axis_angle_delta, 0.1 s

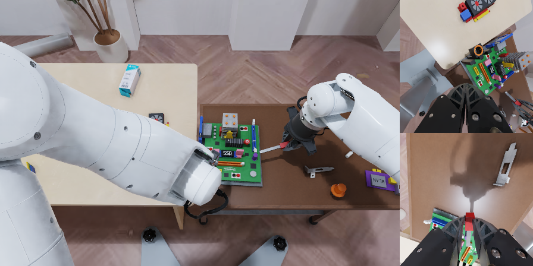R 491 -179 94, 7 14 -99, -94 -32 -12, 16. L 345 61 137, 33 -12 -94, 80 -48 35, 0. Camera 85 64 814, 51 3 -86, 5 -100 0

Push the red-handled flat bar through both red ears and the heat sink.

right position: 1.8 0.1 0.2; rotation: 0.26 0.22 -0.94 9.1; gripper: 0.0
left position: 0.0 0.0 0.0; rotation: 0.52 0.85 -0.09 0.1
